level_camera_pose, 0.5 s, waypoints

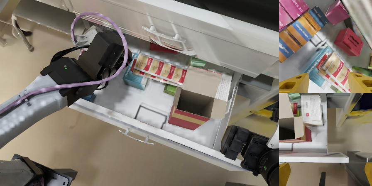R 242 488 47, 16 87 47, 94 1 -35, 94. L -66 614 303, 22 75 62, 78 -52 35, 48. Camera 806, 0 95 30, 100 0 0
R560622262516587547594501465094 L484653326522575562578448535048

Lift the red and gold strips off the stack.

L510669316533558575519418554047
